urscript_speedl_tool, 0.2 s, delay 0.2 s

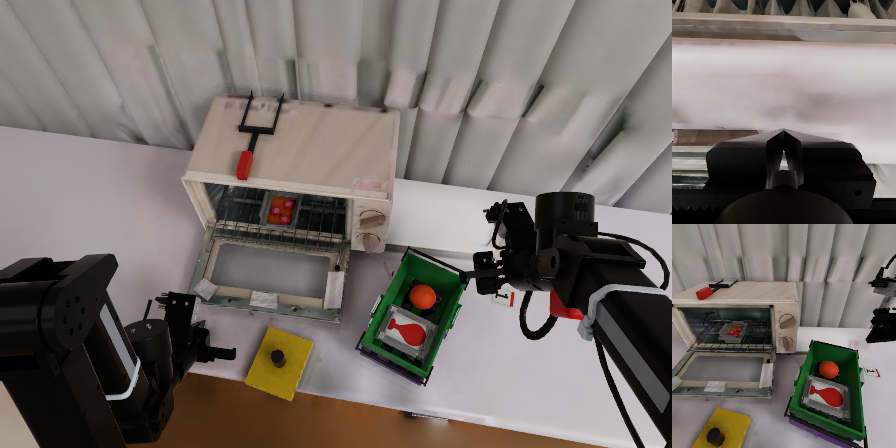R 247 638 313, -13 90 42, -99 -8 -14, 41. L -240 771 272, 11 67 74, -99 1 14, 0. Camera 793, 0 84 53, 100 0 0

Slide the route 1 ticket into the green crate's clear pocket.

speedl(in_tool([0.034, -0.083, 0.020, -0.36, -0.15, -0.55]), a=5) # right
rq_move(133) # right
speedl(in_tool([0.000, 0.000, 0.000, 0.00, 0.00, 0.00]), a=5) # left
rq_move(255) # left
